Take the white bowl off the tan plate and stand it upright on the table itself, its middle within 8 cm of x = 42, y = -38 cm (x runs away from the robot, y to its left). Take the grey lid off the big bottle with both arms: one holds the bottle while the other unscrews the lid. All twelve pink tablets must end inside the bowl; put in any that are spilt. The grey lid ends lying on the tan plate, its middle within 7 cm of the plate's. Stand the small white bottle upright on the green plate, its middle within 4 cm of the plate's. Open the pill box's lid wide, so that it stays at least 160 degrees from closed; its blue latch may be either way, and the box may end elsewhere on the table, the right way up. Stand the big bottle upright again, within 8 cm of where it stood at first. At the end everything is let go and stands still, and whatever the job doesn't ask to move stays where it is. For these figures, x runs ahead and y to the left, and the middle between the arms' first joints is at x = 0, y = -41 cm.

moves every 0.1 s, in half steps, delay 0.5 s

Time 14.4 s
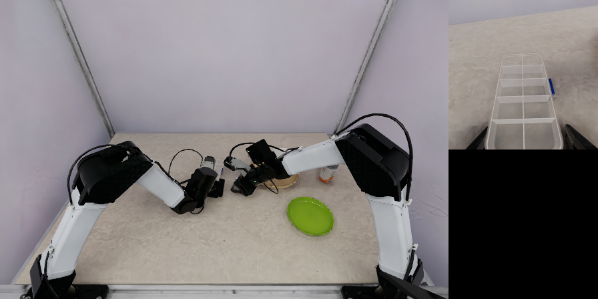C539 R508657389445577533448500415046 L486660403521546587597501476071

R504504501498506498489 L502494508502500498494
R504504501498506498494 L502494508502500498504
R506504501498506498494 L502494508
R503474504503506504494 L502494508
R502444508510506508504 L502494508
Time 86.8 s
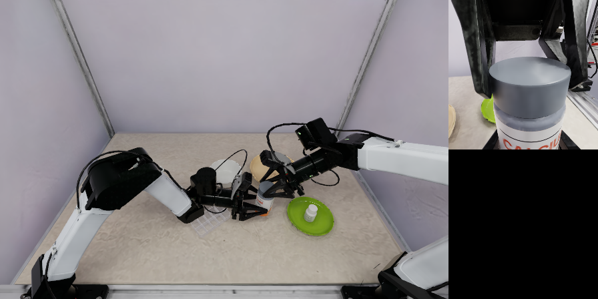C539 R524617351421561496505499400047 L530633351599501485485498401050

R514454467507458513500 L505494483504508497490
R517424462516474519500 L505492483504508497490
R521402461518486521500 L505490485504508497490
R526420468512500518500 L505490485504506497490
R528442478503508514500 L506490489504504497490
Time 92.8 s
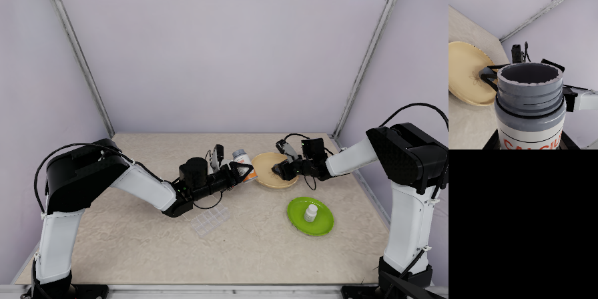C539 R551653412451558565420499440048 L517624378584511553532412466050

R500522498 L478506533493488495490
R500524498 L481512528495490497490
R499524496 L484518523495492497490
R499524496 L486518521495492497490
R499524496 L486518521495492497490
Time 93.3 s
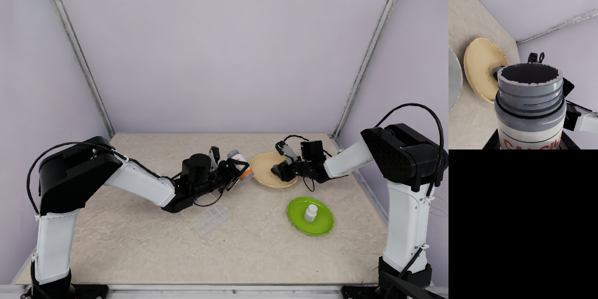C539 R551655412451558565420499440048 L515625382579518559533407483050

R499524496 L486518521495492497490
R499524496 L487516519497492496490
R499522496 L486514521497492496490
R500516498 L486514521497492496490
R498506500 L486512521497492496490
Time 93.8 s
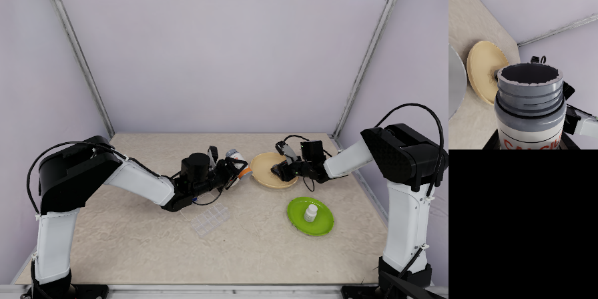C539 R551655412451557565420499440048 L514625383578518559533407484050

L485512519497492496490
R498496500 L487512519497492496490
L485512519497492496490
L485512519497492496490
L487512519497492496490
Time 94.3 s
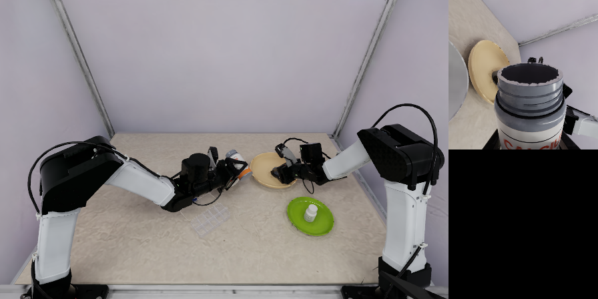C539 R551658412452559565419498441048 L514626383578518559533407485050

L487512519497492496490
L485512519497492496490
R502502500500500500523 L486518521482492491490
R506504499500502500523 L486524521467494486490
R506506499498502500518 L484528523454494482490
R506504499 L484534523446496482490
R504504501 L487526519442498483490
R504504501 L491520514438498484490
R505474505505500503500 L494514509442500487490
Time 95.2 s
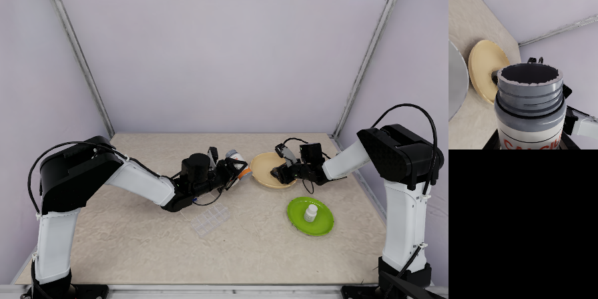C539 R551658412452559565419499441060 L514626383578519560532406487050

R504444509513502504500 L493506507447500488490
R502414512520502506500 L491498508453498489490
R502410512520500506500 L489492506464498491490
R501386516526500507500 L489486508466498490490
R499378515528500509500 L489482508466498490490
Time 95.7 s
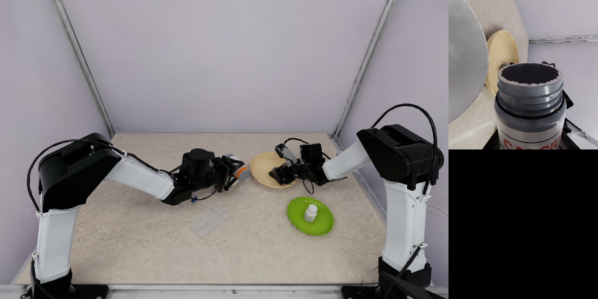C539 R551658412452559565419499441069 L513631386579530554524405518050

R500374510530500508500 L490476512463498489490
R500394508526500507500 L490476512470498492490
R494408479515494505500 L490476510468498492490
R489424451506488501500 L490478510466498494490
R484430426500484498500 L490478512462498495490
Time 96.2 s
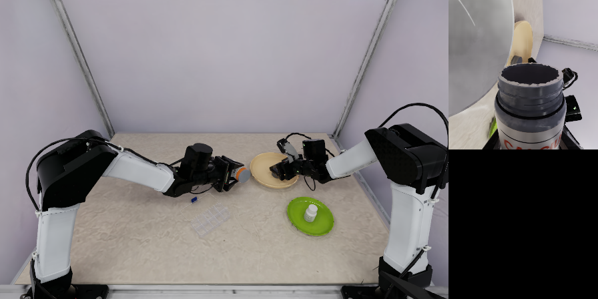C539 R551648413451552569419501441069 L513633385580539546522410539050

R481442434498484498500 L488478512469498496490
R480450428495482497500 L488484511469498496490
R481466422493480493500 L487490509465498497490
R481472404488478492500 L487492509461498497490
R482472420493480493500 L488492511467498498490
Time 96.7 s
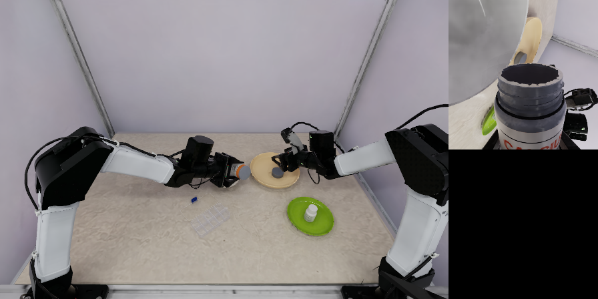C539 R550634409448545573420504440069 L513631387581545538520418554050

R482466420493478493505 L487500509465500501490
R484470418493478493505 L485512505460504506490
R481474402488476492500 L487516507456506506490
R484476416491480494500 L487524507463506507490
R484474416491480494500 L482538503459506510490
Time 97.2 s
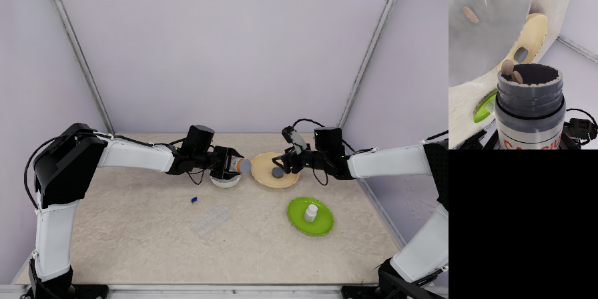C539 R547625396443547567425504434069 L513626388582548532518426565050

R485480413488480492500 L481546498456510513490
R485478401488478490500 L484540499453510511490
R488480417490480492500 L484534499459508510490
R486480415490478492500 L481534498457508508490
R481486414488476490500 L483534497455508509490
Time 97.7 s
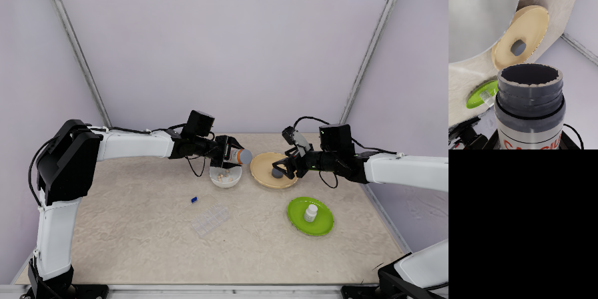C539 R543618384438550560432504427074 L513622390583551522520436574050

R471484404486472491500 L484532501451510508490
R460496428491478494500 L480532504442510507490
R452512460495486497500 L478532504434512509490
R459518490500494500500 L476534494443508509490
R473520507 L475540485453506509490
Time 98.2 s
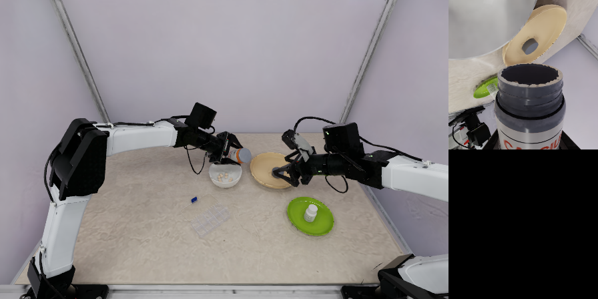C539 R540615370434556550440502420074 L514622391582556508527449582050

R491512514 L472542471463504509490
R498502513 L481532475473502505490
R500496508 L486530482494496501490
R501498504 L488532482510490500490
L490530480526484499490
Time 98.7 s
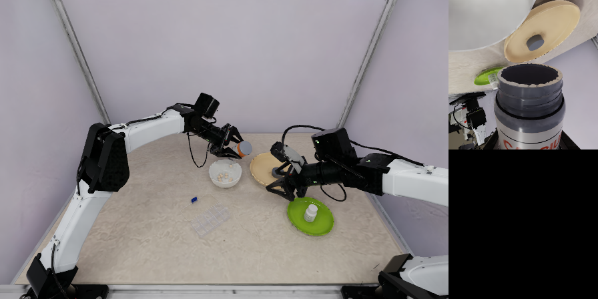C539 R531618360431560540450500414074 L514622396582557493531466589050

L498496492544480494490
L510468500557478487490
L514464508562478484490
L507474513561478488490
L499484516559478491490
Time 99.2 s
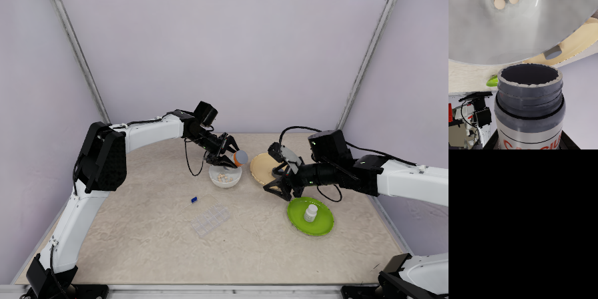C539 R531618361431559542449500414074 L510630391579560490532472590050

L496486519559484499490
L493482518560492507490
L491476518562498513490
L489478514560502517490
L483486509559504521490
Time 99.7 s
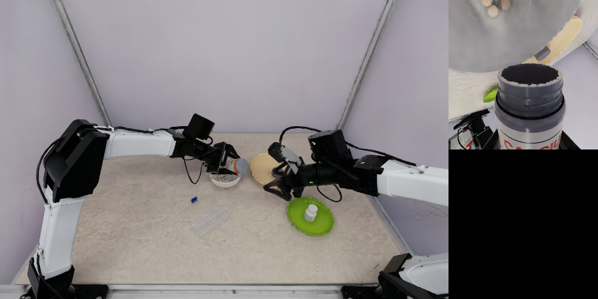C539 R531618361431559542448500414074 L511630387580557516524444579050

L481492508558504523490
L481496506558504525490
L481494506558504525490
L479490506560504525490
L479488506559506523490
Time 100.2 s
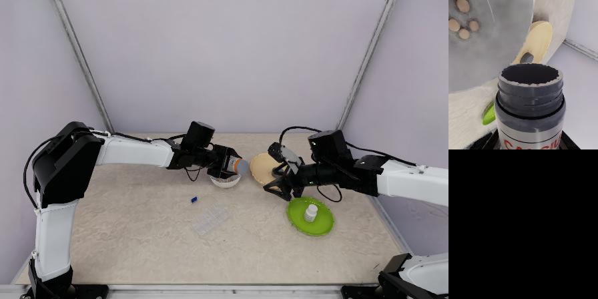C539 R531618361431559542448500414074 L511629388577554534528424558050

L479486508559506523490
L480484510561504523490
L482486510561504523490
L481486508561504523490
L485490507548502517490
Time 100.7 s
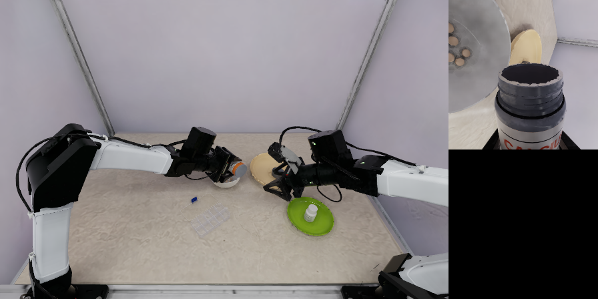C539 R531618361431559542448500414074 L509630388571553546543415531050

L485492509537500511490
L485496509528498507490
L487502507521498504490
L487508505515498503490
L488506502511498502490
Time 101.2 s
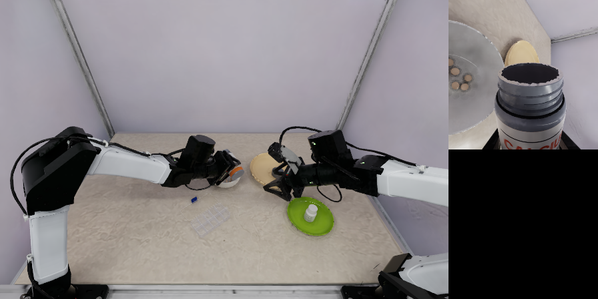C539 R531618361431559542448500414074 L507630388568548555555417505050

L490508502509496502490
L490510502504496501490
L490510500
L490512500
L490514500
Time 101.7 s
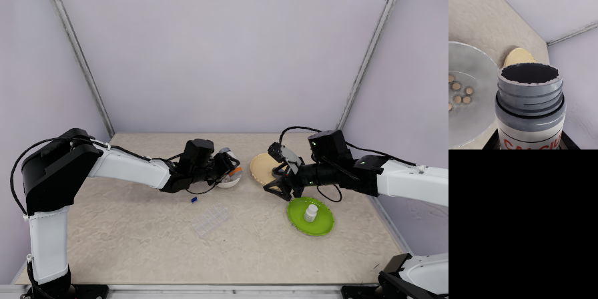C539 R531618361431559542448500414074 L507629389567543560558419492050

L490514500
L490514500
L490514500
L490514500
L490512500
L494508501
L496502501
hold
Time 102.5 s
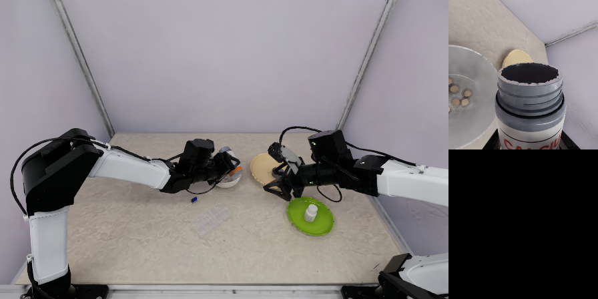C539 R531618361431559542448500414074 L507629389567542561558419491050

hold
hold
L506498491513510504490
L512492479524522506490
L519488470532532506490
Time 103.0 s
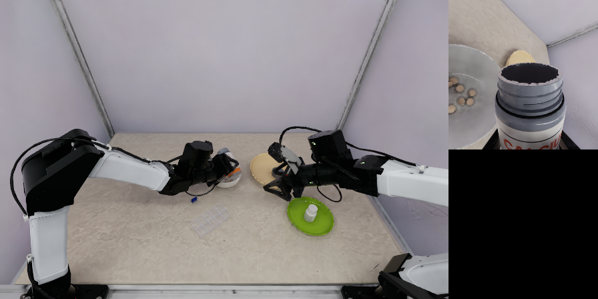C539 R531618361431559542448500414074 L506630389566542562559420492050

L528480464536538505490
L534474463539542503490
L537470460541542502490
L537474458543544502490
L537480458544542504490
L537486458545542503490
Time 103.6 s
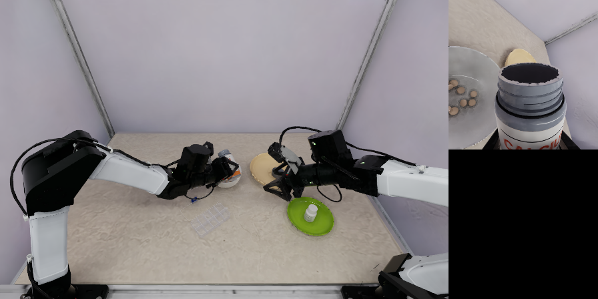C539 R531618361431559542448500414074 L506632386570539560561424478050

L537494460545542503490
L535508459544540506490
L535514459544540506490
L535514459545538503490
L535512459547538503490
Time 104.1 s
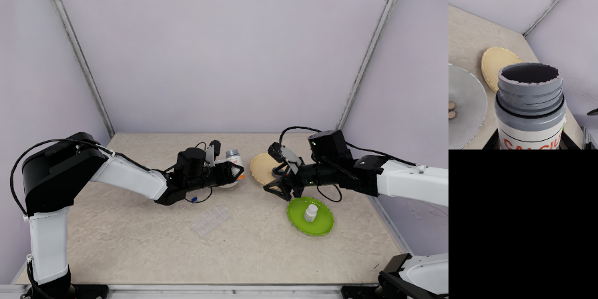C539 R531618361431559542448500414074 L511626381581526552554434448050

L535514459547538501490
L533516459549536501490
L531518461547534499490
L530516464542532498490
L528510468538528497490
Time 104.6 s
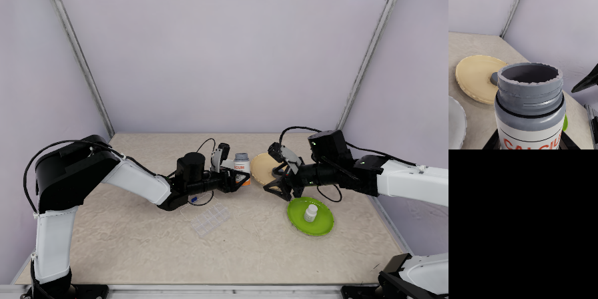C539 R531618361431559542448500414074 L516627375590517540543452424050

L522498477528522497490
L523494481526518495490
L523492483523518493490
L525498483523518493490
L525504483524520495490
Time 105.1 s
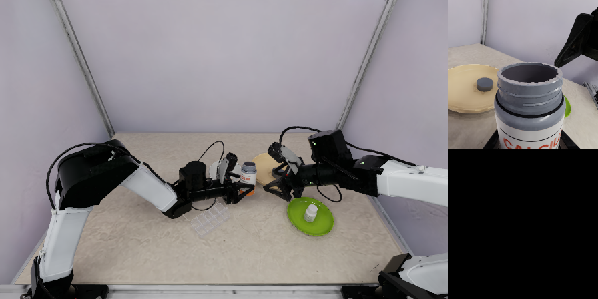C539 R531618361431559542448500414074 L520632370595512530532472409050

L523502483520518496490
L520494488516514497490
L517490491509512496490
L513490493506510497490
L513492495503508495490
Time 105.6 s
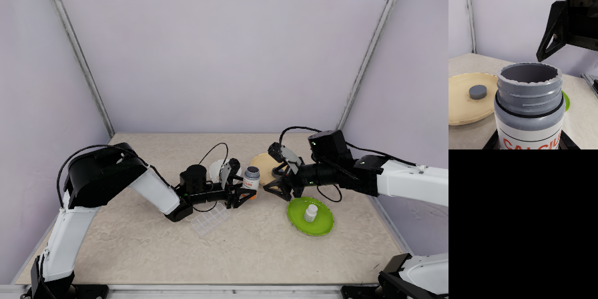C539 R531618361431559542448500414074 L522634367597507523524486404050

L514494497504508497490
L512494498502506498490
L512496498502506498490
L512496498500506498490
L512496498500506498490
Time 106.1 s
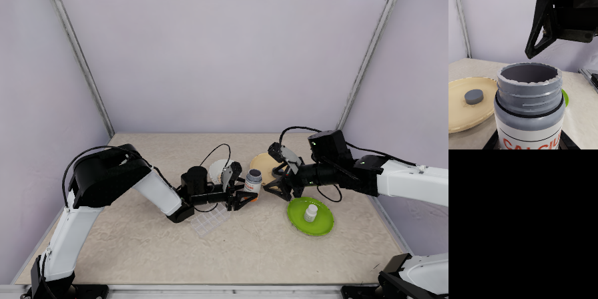C539 R531618361431559542448500414074 L523634366598506520520491402050

L512496498500506498490
L512496498500506498490
L512496498500506498490
L512500498500506498490
L507504497
L504508497
L501506496
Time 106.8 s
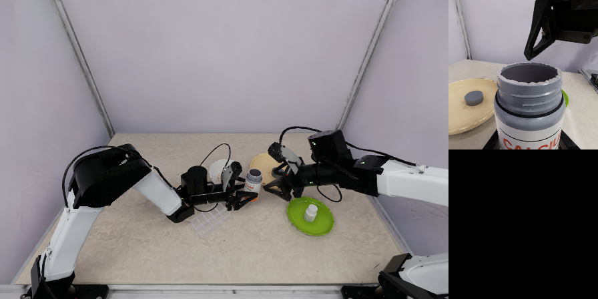C539 R531618361431559542448500414074 L523633366598505519520492402050

L500504498
L500504498
L500504498
L500504498
L500504500
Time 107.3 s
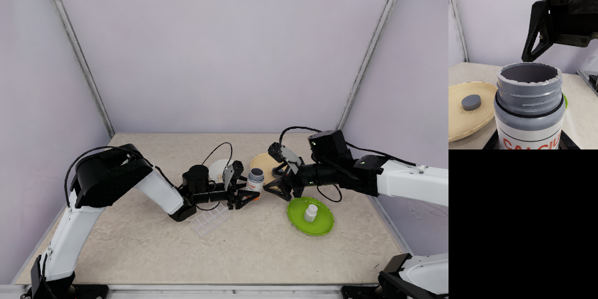C539 R531618361431559542448500414074 L524632366598504517517493402050

L500504500
L500504500
L500504500
L500504500
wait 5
L517500493502506498504
L534500487505514495500
L545500481507518495500
L544496477509520494500
L535494479509516494500
L527494483507514495500
L522496486507510497500
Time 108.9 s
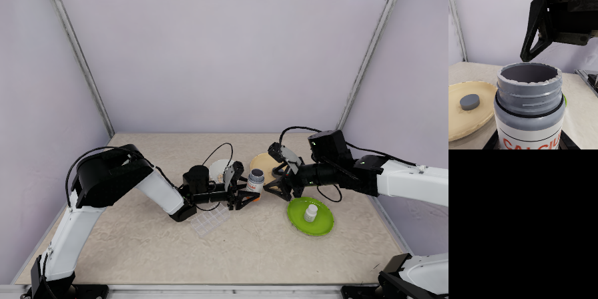C539 R531618361431559542448500414074 L525633366599504516516493402050

L518498486507510497500
L518496488509510496500
L513494491507506497500
L513494491507506497500
L512496489507506497500
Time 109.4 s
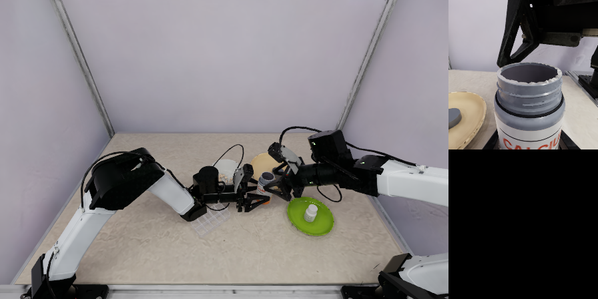C539 R531618361431559542448500414074 L533633363600500506506494400050

L513494491509506496500
L509496494508504498500
L504496497508502498500
R500500500500500500494 L502494500506500499500
R500500500500500500494 L502494502506500499500
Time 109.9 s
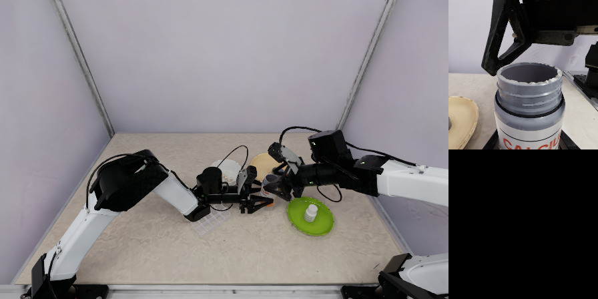C539 R531618361431559542448500414074 L536633361600499500500496400050

R500500500500500500488 L502494502506500499500
R500500500500500500488 L502496502506500499500
R500500500500500500488 L500496502
R498500500500500500488
R500500500500500500488
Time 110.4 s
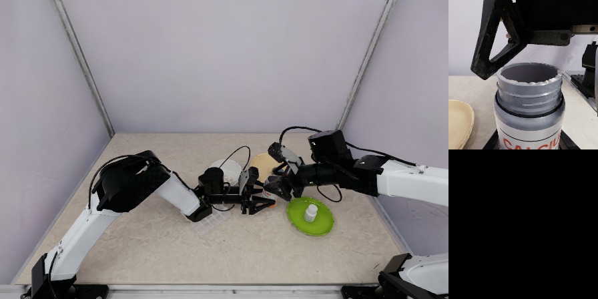C539 R531618361431559542448500414071 L537634360600498499498496400050

R500500500500500500488
R500500502500500500488
R498500500500500500488 L501498504
R498500498500500500488 L501498504
R498500498500500500494 L501498504
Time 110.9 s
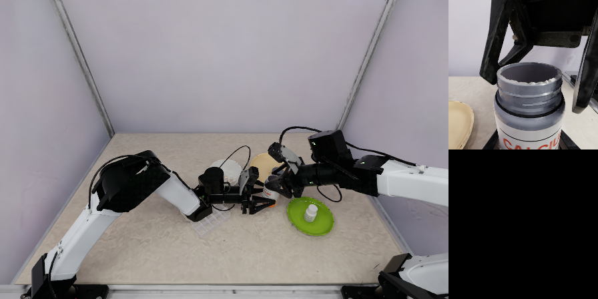C539 R531618361431559542448500414050 L537633360600498498498497400050

R500500500500500500494 L501498504
R500500500500500500494 L501498504
R500500500500500500504 L501498504
L501498504
hold
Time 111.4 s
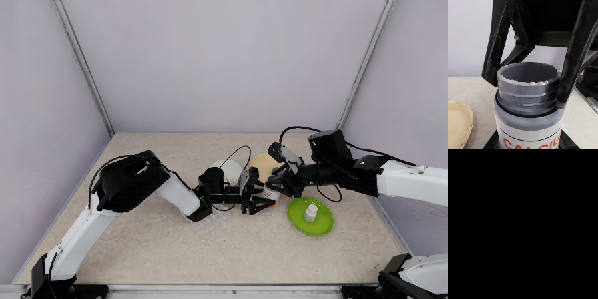C539 R531618362431559542448501415043 L537633359600498497497497400051

L500498502502500500530
L500498500502500500530
L500498500500500500523
hold
L498504498
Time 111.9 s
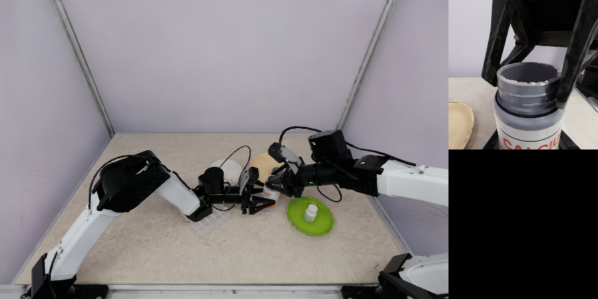C539 R531619361431559542448501414043 L537633360600498498498498400051

L498504498494500501500
L498504498492500502500
L469498500492500502500
L439490502492500502500
L426490498492500502500
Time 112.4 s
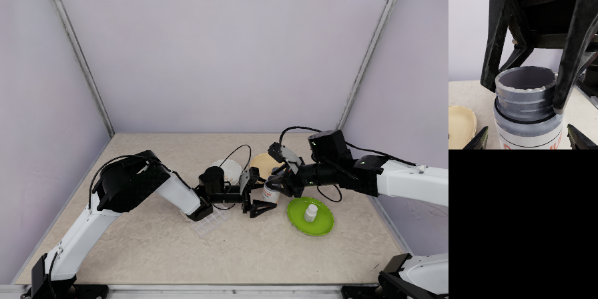C539 R531619362431559542448501415043 L537633360600497498498502400079

R526488507500504500500 L410470499494500501500
R552476514500508500500 L407442504
R560470515500508500500 L414436498499502494500
R570470523502516500500 L423426482500502492500
R564476526502518502500 L431426469500504492500
R561482529502522502500 L435432460499504494500
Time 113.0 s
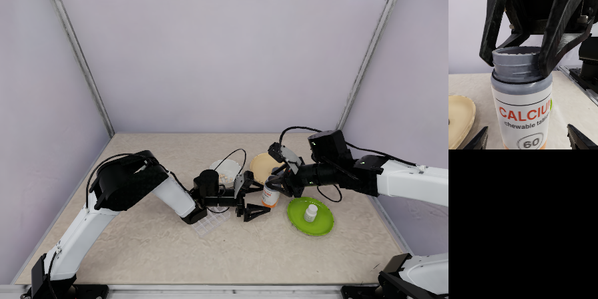C539 R531619362431559542448500415043 L531636359600500498498500400079

R566490538502526500500 L437424457500504492500
R571496541502530500500 L437420459500502492500
R573502541502532500500 L437428461499502494500
R578506546502536500500 L454470474494502499500
R579506550504536499500 L471516489487500507500
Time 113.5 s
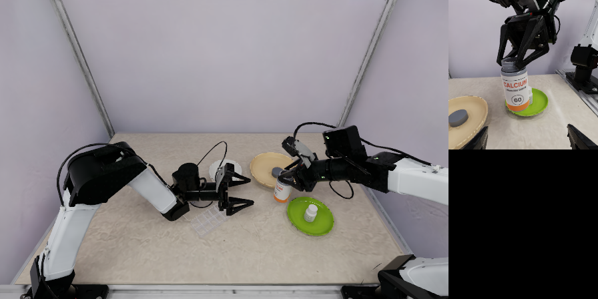C539 R544617368438560551436499423043 L518625357600497499499503400079

R575500551504534501500 L484556501482500514500
R576504555504536499500 L486562501480500514500
R578510556502538500500 L486554501482500514500
R574512555502536500500 L484540501484500511500
R578510556504538499500 L484530499485500509500
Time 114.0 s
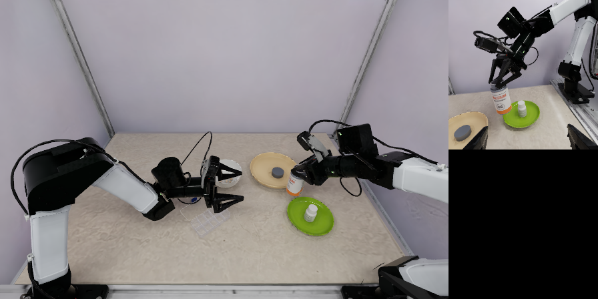C539 R557619376449561561423499436043 L511611351599490497498509400079

R580506558504538499500 L484528499485500509500
R578502556506538499500 L484528499485500509500
R580502558506538499500 L484528499485500509500
R581496562508540498500 L484528499485500509500
R579490562508538498500 L484528499485500509500
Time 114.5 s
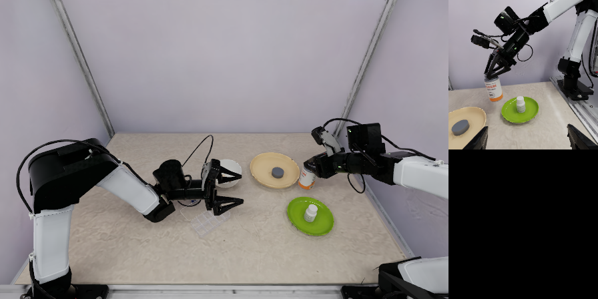C539 R569621384462561570412499453043 L511616351600493497498506400079

R582484568510540498500 L485524499487500509500
R585476571512544500500 L492516500489500506500
R574472565514538499500 L498506498493500503500
R566488558512532500500 L500502498494502501500
R557498550512526498500 L500500498494502501500
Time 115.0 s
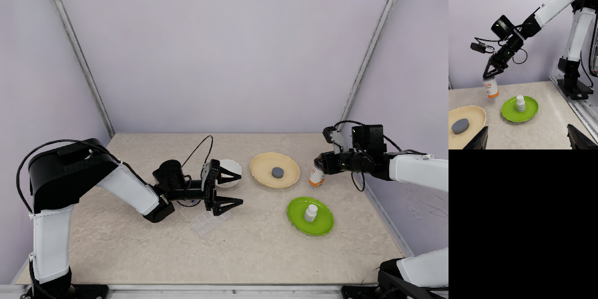C539 R584627393480563575403499475043 L510617351600494498498505400079

R547500544512520498500
R535502534512514498500
R524498528512510498500
R516498521512506498500
R513508514508506498500
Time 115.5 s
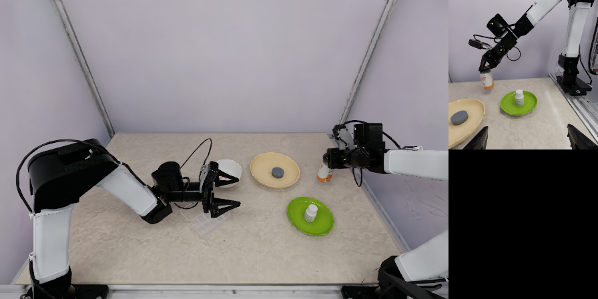C539 R595630400495563577400500493043 L509619352600496498498503400079

R512514508506506497500
R513516506504506497500
R513514506504504497500
R511512506
R509514504
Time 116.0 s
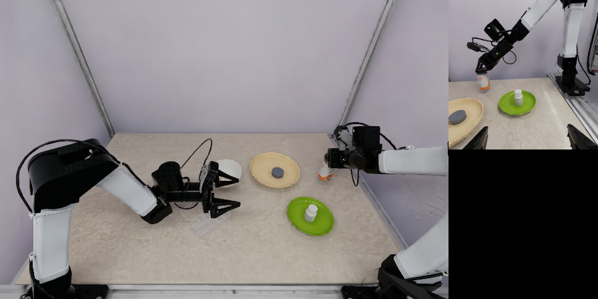C539 R599633405499560580400500499043 L509619351600497498498501400079

R511508504
R511504504
R511498506
R511500504
R511500502
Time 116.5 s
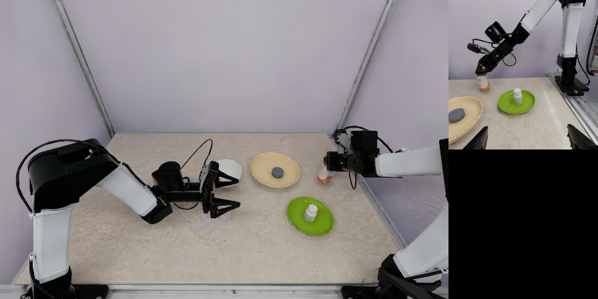C539 R599637405500560580400500499043 L509620351600497498498499400079

R511500502
R511500502
R511500502
R511500502
R511500502
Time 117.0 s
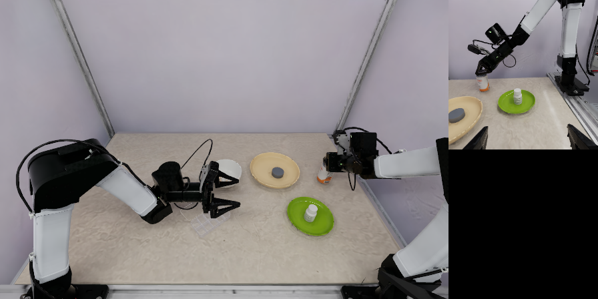C539 R599638405500560580400500500043 L509620351600497498498499400079

R509500502
R506502501
R504500501
R504500501
R504502501
R504500501
R504500501
R504500499
R504500501
R504500499
R504500501
R504500501500502498533
R504500501500502498533
R504500501500502498524
R504500499
R504500499
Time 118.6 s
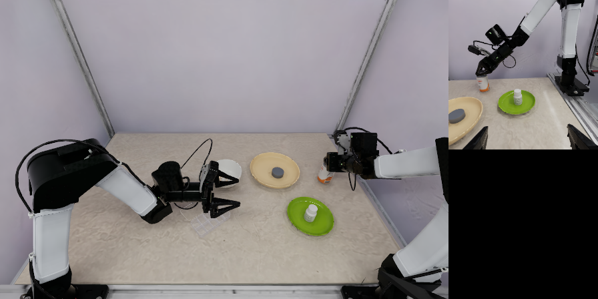C539 R600638405500559580400500500043 L509619351600497498498500400079

hold
hold
R504454499512502500500
R504410497524502499500
R503370483536502499500
